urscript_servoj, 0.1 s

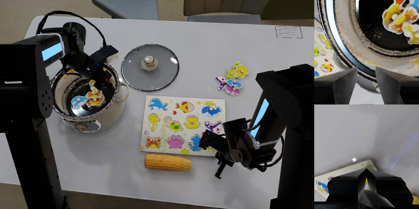R joints 16 121 22 31 2 -45, 239 -175 23, 29 10 -95, -81 55 -19, 0. L joints 1 127 90 -45 21 47, 440 202 163, 10 -31 -95, 73 67 -14, 28. Camera -1 0 850, 46 5 -89, -1 -100 -6
servoj([0.2734, 2.1202, 0.3868, 0.5355, 0.0331, -0.7831]) # right
rq_move(255) # right
servoj([0.0252, 2.2202, 1.5722, -0.7768, 0.3632, 0.8168]) # left
rq_move(170) # left

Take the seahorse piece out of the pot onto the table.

servoj([0.2716, 2.1291, 0.3822, 0.4957, 0.0364, -0.7843]) # right
servoj([0.0831, 2.2267, 1.5617, -0.5791, 0.2706, 0.3885]) # left
rq_move(167) # left
